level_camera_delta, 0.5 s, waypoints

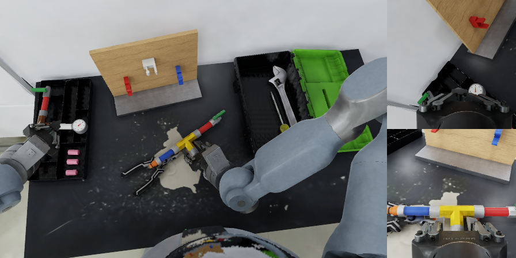R -13 906 267, -41 72 56, 80 0 60, 41. L -381 772 300, 1 68 73, 65 55 -53, 0. Camera 940, 0 94 34, 100 0 0

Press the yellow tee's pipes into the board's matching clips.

R505506494500500501501 L500500500500500500500
